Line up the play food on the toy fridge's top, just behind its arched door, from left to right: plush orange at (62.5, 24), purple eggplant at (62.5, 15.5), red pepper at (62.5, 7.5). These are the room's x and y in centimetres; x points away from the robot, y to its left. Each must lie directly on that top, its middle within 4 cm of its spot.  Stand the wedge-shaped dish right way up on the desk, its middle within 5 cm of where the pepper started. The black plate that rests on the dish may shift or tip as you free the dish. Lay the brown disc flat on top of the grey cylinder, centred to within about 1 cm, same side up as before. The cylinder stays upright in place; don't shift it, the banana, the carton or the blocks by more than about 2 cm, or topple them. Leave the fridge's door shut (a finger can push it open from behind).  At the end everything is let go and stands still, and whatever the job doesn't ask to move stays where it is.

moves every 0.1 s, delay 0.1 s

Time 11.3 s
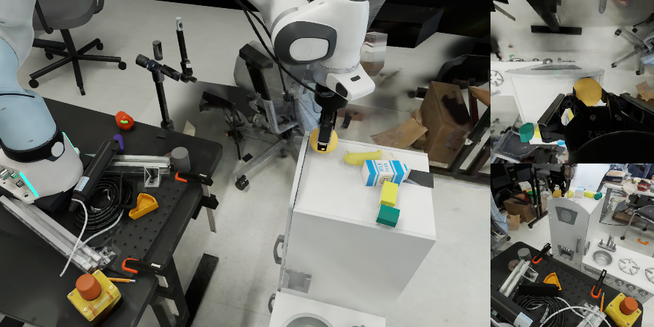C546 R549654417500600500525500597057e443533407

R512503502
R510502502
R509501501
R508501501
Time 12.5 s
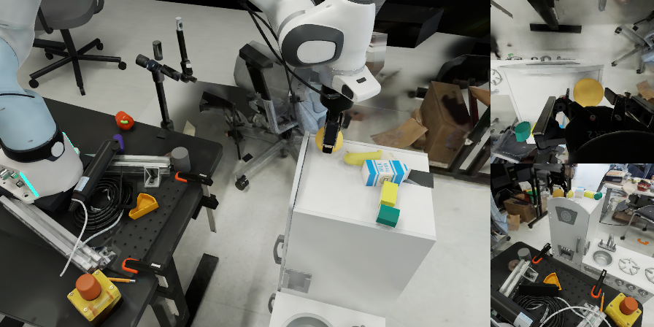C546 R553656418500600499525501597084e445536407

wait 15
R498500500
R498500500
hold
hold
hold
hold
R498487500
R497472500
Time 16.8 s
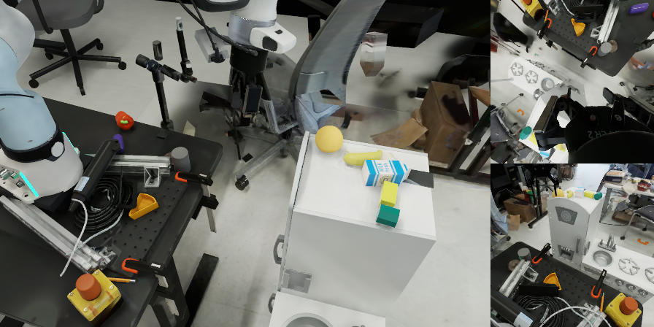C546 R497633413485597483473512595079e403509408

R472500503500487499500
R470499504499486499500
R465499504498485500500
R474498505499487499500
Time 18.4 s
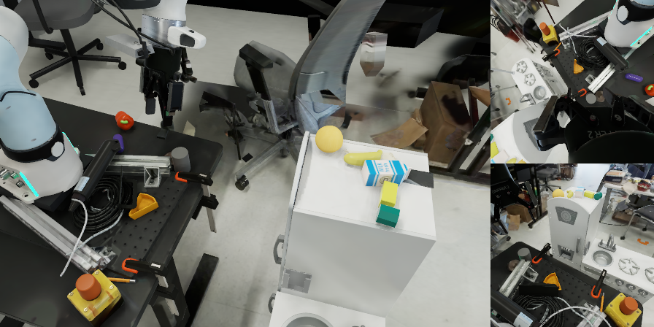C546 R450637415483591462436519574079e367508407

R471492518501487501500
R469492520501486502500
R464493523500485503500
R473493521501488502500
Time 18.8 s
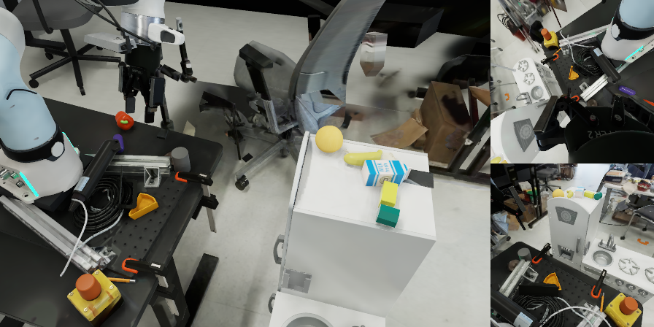C546 R439637417484588456428520566079e358510405

R473494524501487501500
R471496527501485502500
R465497532501483503500
R474497529501486502500
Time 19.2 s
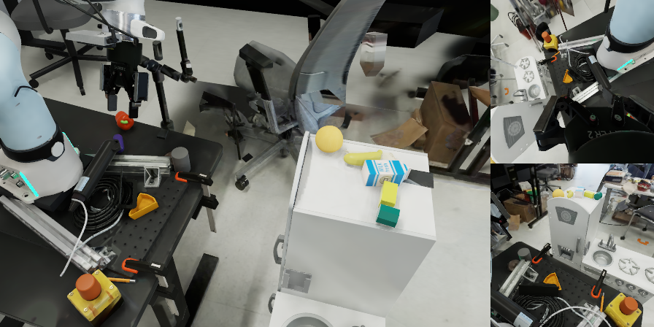C546 R430637420487586451421521558079e351513401

R475498532502484502500
R474500536502483503500
R472502540501482503500
R472505545501480504500
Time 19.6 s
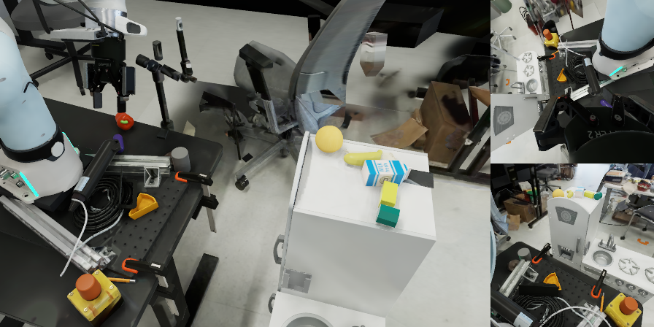C546 R420638426494584447413521544079e348515396

R472509549501479504500
R475510548501481504500
R478514554502480505500
R479517560503480505500
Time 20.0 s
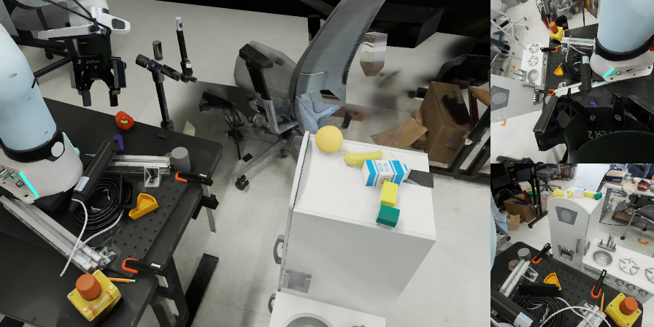C546 R414641433504582443406522525079e350514394

R480517558503482506500
R480521560503482506500
R482524562503481506500
R484522558503482506500
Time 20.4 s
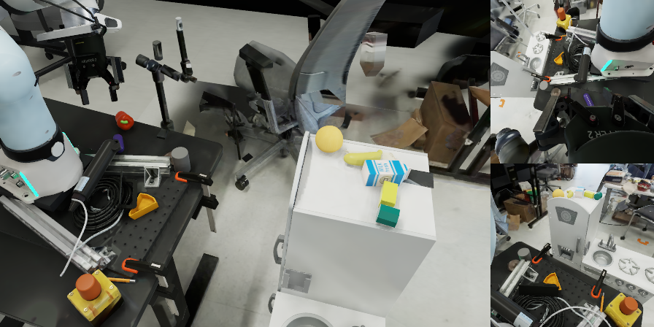C546 R410645442514582445402521507079e356511399

R485526559503482507500
R487530560504481507500
R488528556504483507500
R488530552504485508500
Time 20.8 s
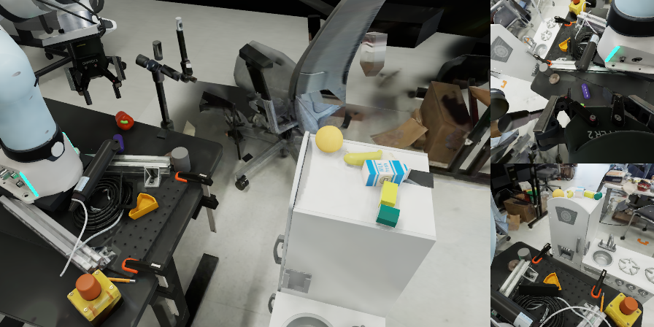C546 R409651451523582448403520489079e363509408

R489529549505487508500
R490527546505489508500
R490525542505491508500
R490519538505494507500
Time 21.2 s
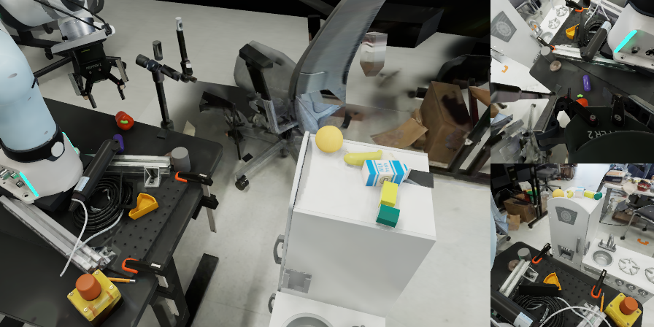C546 R409659459529583452405517473079e375508418

R490517535505495507500
R491514533505496506500
R492513532505496506500
R493513531505497506500
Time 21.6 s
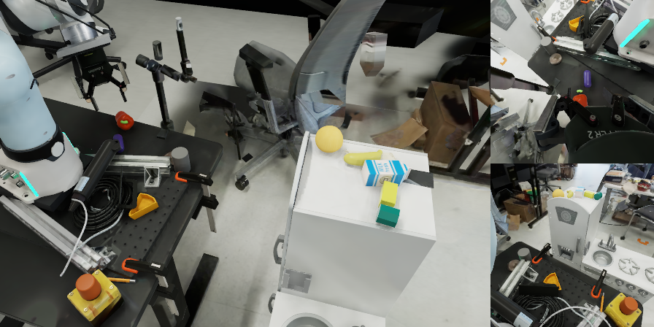C546 R408663462530584455407515467079e382508423

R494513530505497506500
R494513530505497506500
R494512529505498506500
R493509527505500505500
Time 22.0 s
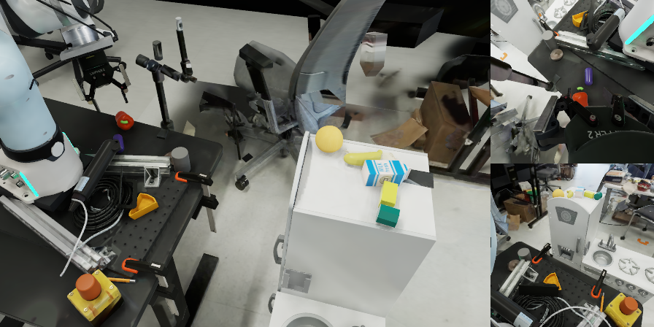C546 R409665463531585456408514462079e386509426

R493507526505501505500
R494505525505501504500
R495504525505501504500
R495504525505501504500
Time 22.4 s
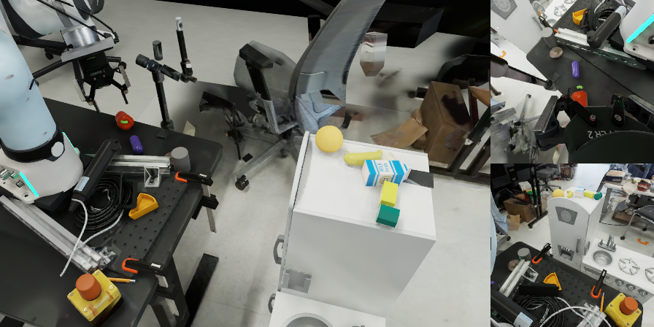C546 R408666464530585457408513462079e388510427

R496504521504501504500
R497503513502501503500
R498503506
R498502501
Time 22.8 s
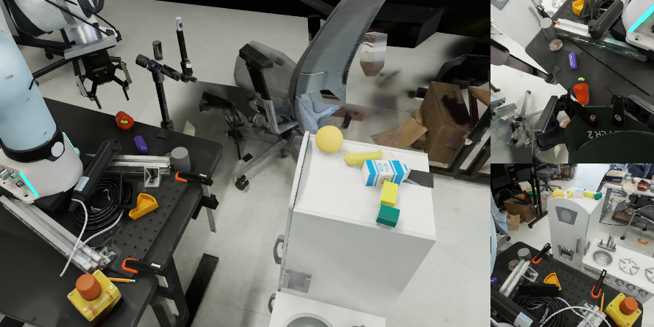C546 R407667470527588460408512463079e390510429

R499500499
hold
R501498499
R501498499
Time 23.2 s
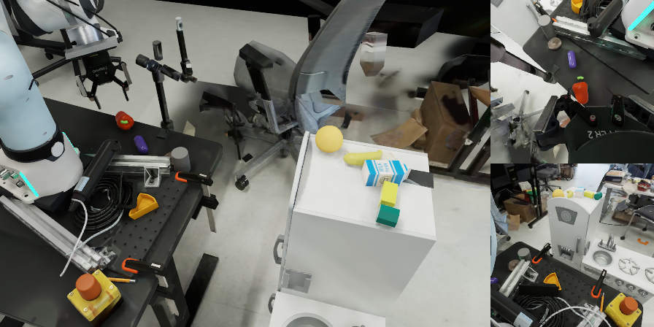C546 R407668470526588460407510464079e392511429

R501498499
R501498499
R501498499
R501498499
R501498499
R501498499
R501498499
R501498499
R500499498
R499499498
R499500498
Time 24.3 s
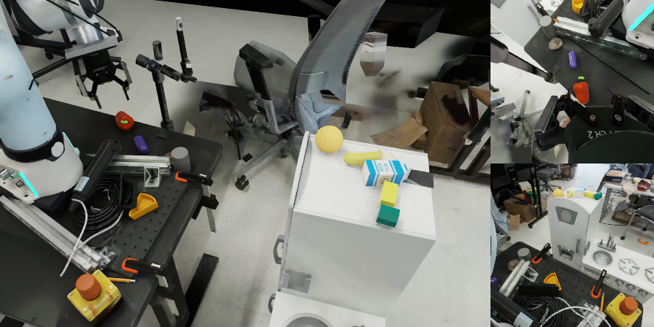C546 R407667470526588460408511463079e391510429

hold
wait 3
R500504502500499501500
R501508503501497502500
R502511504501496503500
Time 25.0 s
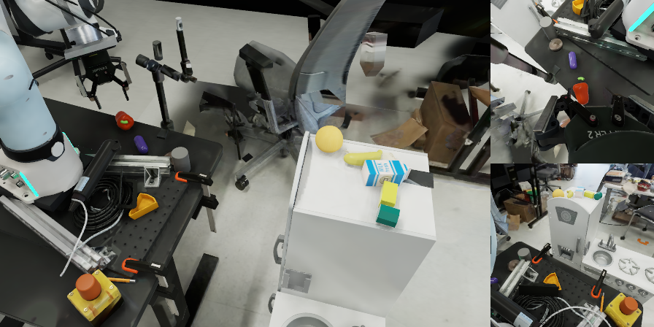C546 R407667470527588460408512462079e391510429

R502515505502496504500
R501517504502497505500
R500519503501498505500
R499520501501498506500
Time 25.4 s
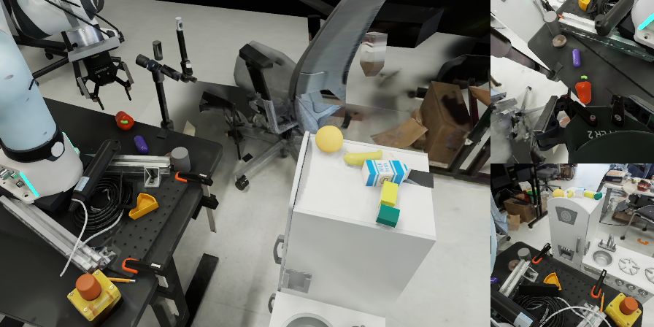C546 R409669471529588463410512458079e392511430

R499521501500499506500
R499522501500499506500
R500522501501499506500
R500522502501499506500
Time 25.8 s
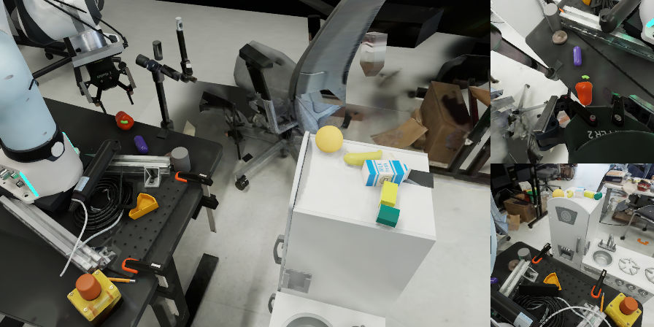C546 R410672471528589465411510456079e397512432

R500522502501499506500
R500520502500499505500
R500520501500500505500
R500519502500500505500
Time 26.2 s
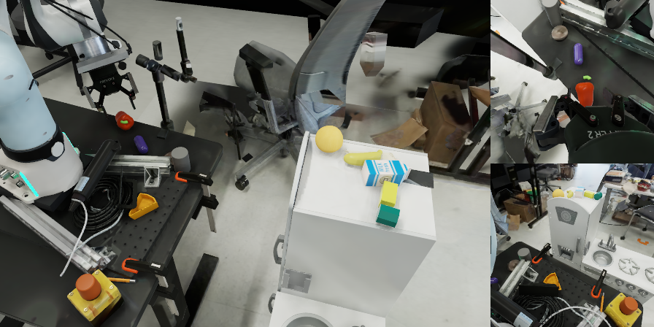C546 R410676470527590466412508454079e401514434

R500518502500501505500
R500518502500501505500
R500518502500501505500
R500517502500501504500
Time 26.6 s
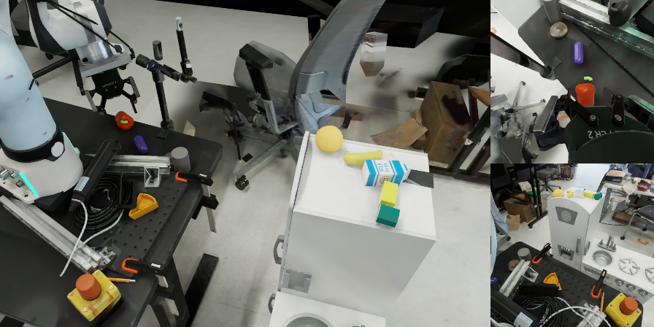C546 R411679469525591466412507453079e404515435

R499515502500501504500
R499513502500501503500
R499512503501501503500
R499510504
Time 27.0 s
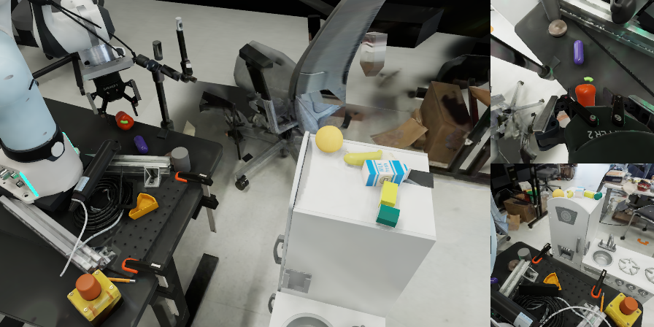C546 R411681469524591466412505453079e407517437

R499509503
R499509503
R499509503500501503460
R499508502500501502460
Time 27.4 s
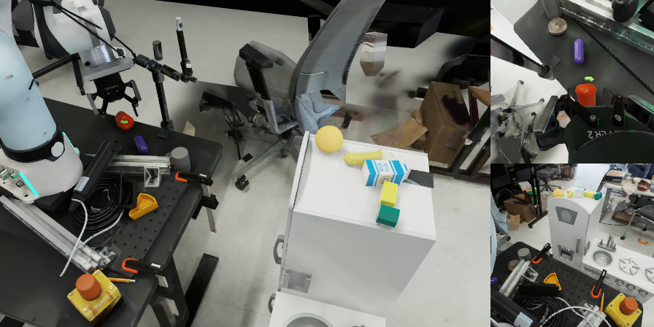C546 R411681469523591467412505453078e407517437

R499506502499500502460
R499504502500500501460
R500501501500500501460
R500500500500500500460
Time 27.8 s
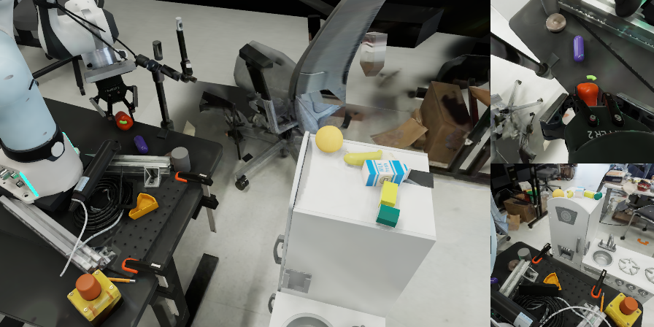C546 R411683469521592466411504454048e410519438

R500500500500500500460
R500500500500500500460
R500500500500500500460
hold
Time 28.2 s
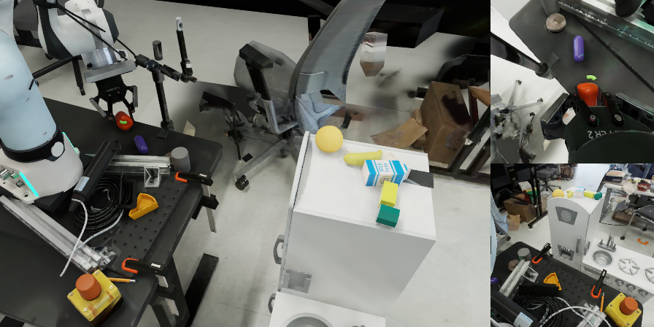C546 R411683469521592466411504454047e410518438

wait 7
R497486503499503498490
R494472506498507496490
R491451500497513492490
R494433491496517489490
R501423474495519487490
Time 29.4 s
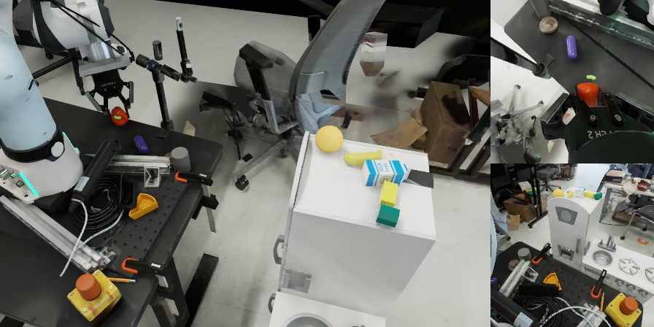C546 R406679472518591463407503464047e405516436

R508421458495520486490
R513441459496513488490
R517447451497514488490
R515450444497517490490
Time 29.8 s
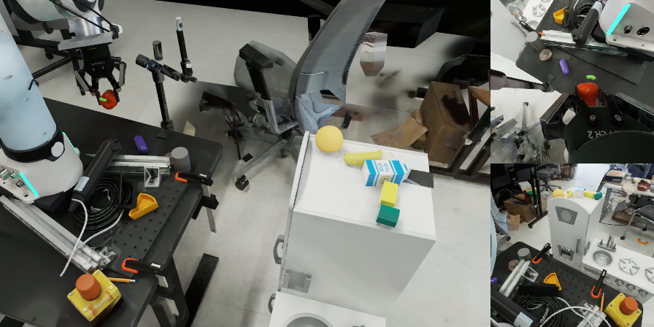C546 R405661466516588455402510485047e381509422

R515450435497521492490
R518449432498523493490
R519455437499522495490
R519462442500520496490
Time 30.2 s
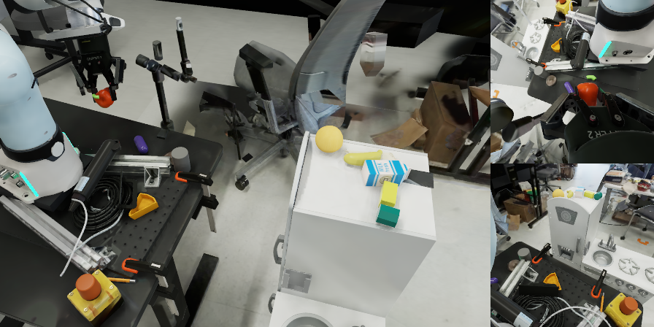C546 R410648451511584447402517507047e363509408

R516469448501518498490
R518475451502517500490
R520479452502518501490
R523481453502518501490
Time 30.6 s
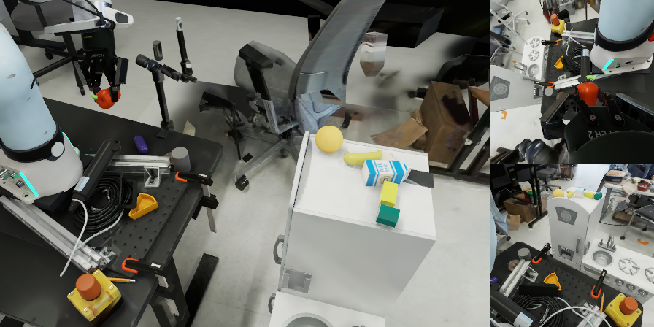C546 R416640438504584446406521526047e352513398

R527483454502517501490
R530485456502516502490
R531487458502516502490
R522490467501512503490
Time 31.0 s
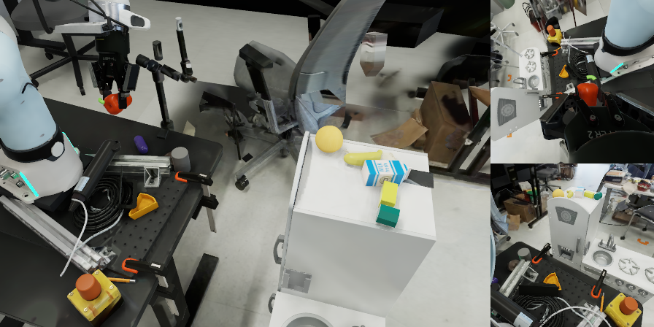C546 R426636427494585448413521545047e349514399

R525491473502511503490
R530492477503511503490
R536493477503512503490
R530496482503510504490
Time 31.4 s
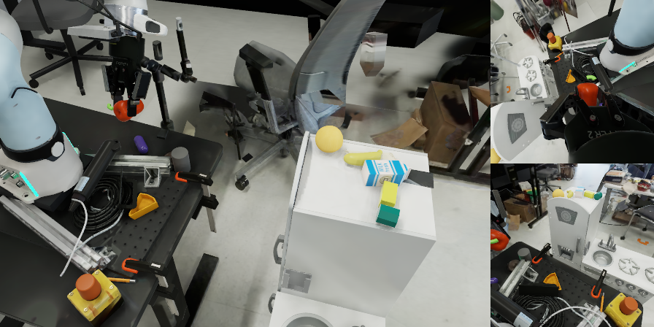C546 R433634419488586450419521555047e350513403

R532498483504510505490
R535499484504511504490
R541499483504512504490
R534499486504509504490
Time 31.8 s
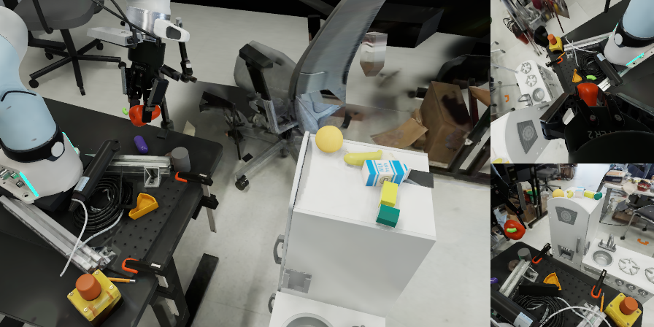C546 R444632412481587455428519567047e360510408

R535500487504510504490
R537500488504510503490
R542499486504512503490
R535499489503510503490
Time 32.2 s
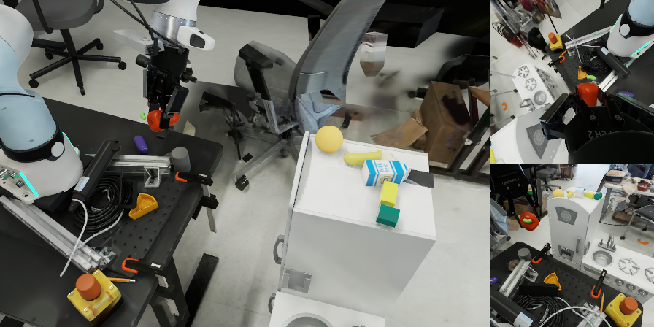C546 R455632407475588461436515575047e373507410

R537500489503511502490
R538499490503512502490
R542498489503513502490
R535497491503511502490
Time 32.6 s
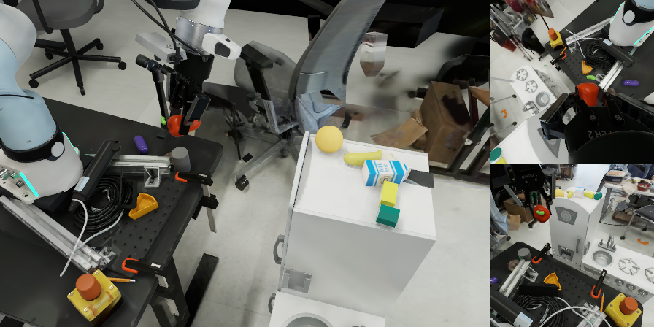C546 R467632403470590467445512583047e386507409

R535497491502511503490
R536495491502512503490
R540493491503514503490
R532493493503511503490
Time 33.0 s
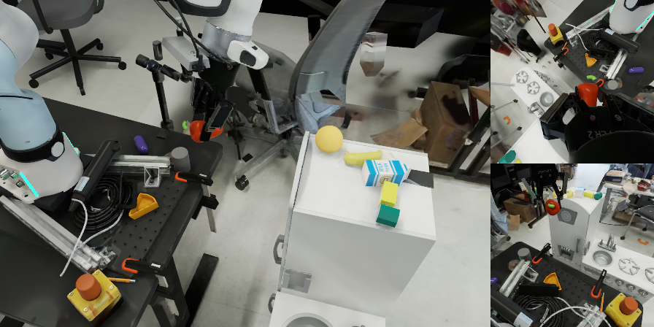C546 R479632399468591472455511589047e397508407

R533493494503512503490
R535493496504514503490
R539491497505515503490
R532492499505513503490
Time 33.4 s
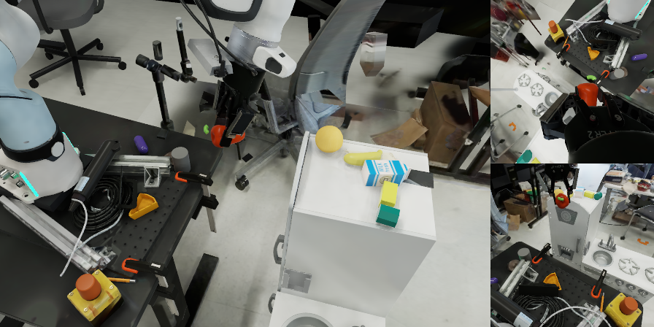C546 R490631394466591477466511593047e408511404

R534492499505513503490
R536492499504514503490
R540490498505516503490
R533491501505513503490
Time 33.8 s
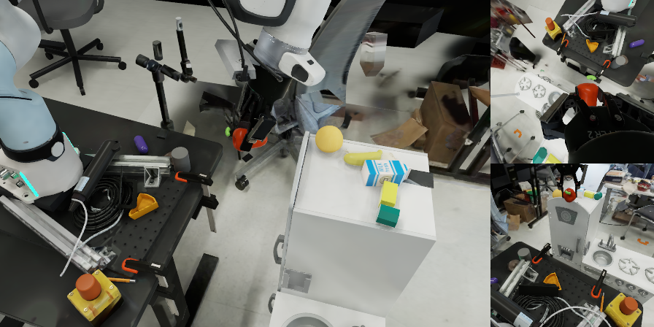C546 R501630390463591483478510597047e417515402

R536492500505514502490
R538493500505515502490
R542493499505516502490
R535493501505513502490
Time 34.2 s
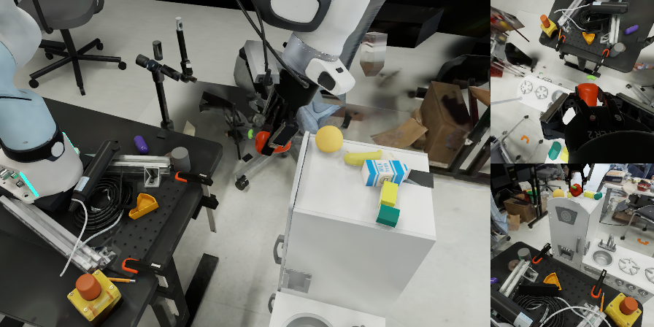C546 R513629386462592489492509599047e427520399

R536497500505514502490
R539500501505515502490
R543501500505517502490
R535500502505513502490
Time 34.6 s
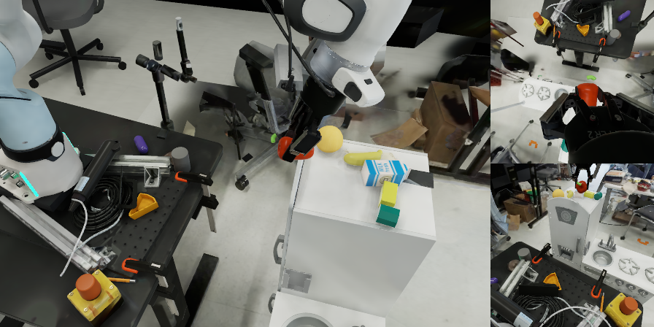C546 R524629382461592495507509599047e436527397

R534508502505513502490
R534515503506513501490
R536521503506515501490
R528517504506512501490
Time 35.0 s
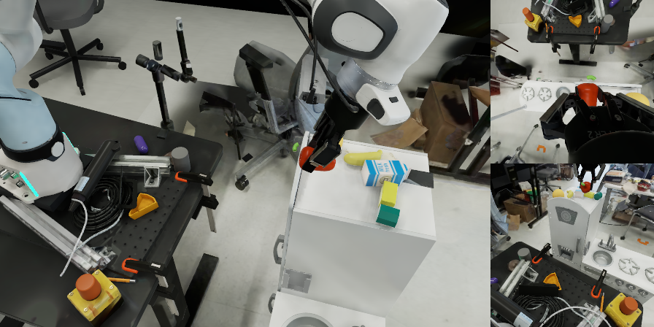C546 R534633379462592500521508597047e445537394

R522523506505509502490
R516526509505507502490
R512526511505506501490
R509523511505505501490
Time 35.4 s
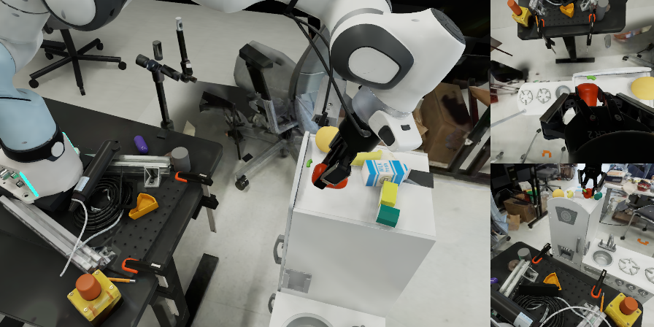C546 R540643376461592504530508595047e452547392

R507518511505503500490
R506513511505502499490
R505509512505502499490
R503506512505502499490
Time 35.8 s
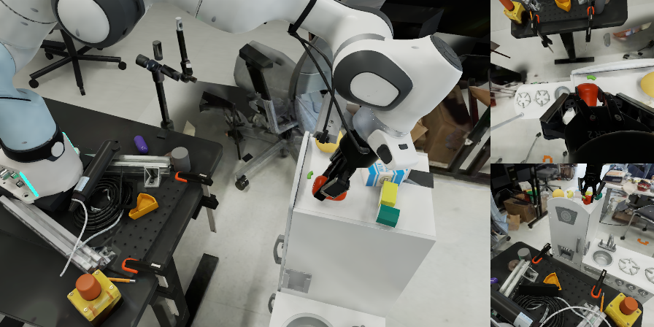C546 R541651376460592506532508594047e454553391

R503504512505502499490
R503502512505501499490
R502500512505501499490
R502498512505501499490
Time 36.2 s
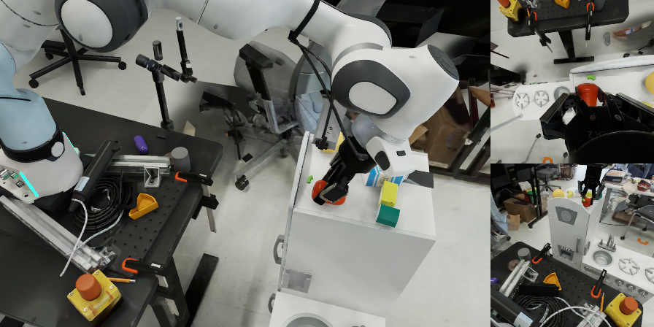C546 R541654376460592506533508594047e455554391

R502496512505501499490
R502495512505501499490
R502495512505501499490
R502495512505501499490
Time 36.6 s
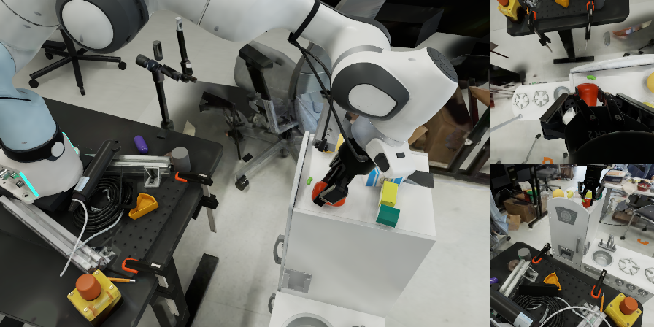C546 R541655376461592507533508594047e455555391

R501497510504500499490
R500500507
R499501504
R498502503
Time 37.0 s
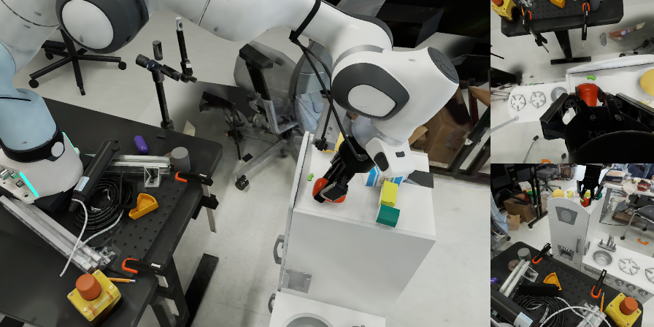C546 R542655378461592510535505594047e455555391

R498502503501499500529
R498502503501499500529
R498502503501499500529
R498501503501499500522
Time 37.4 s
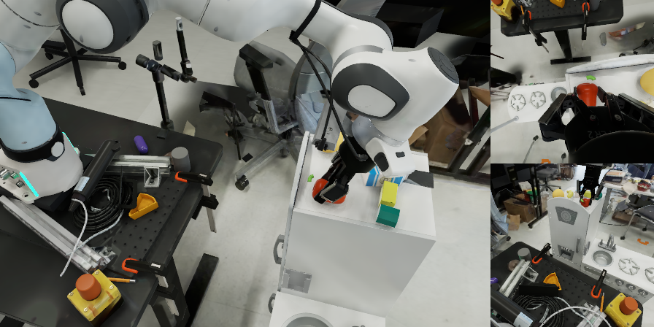C546 R542655379462592510535505594058e455555391

R498501503501499500513
R498501502
R498501502
R498500501
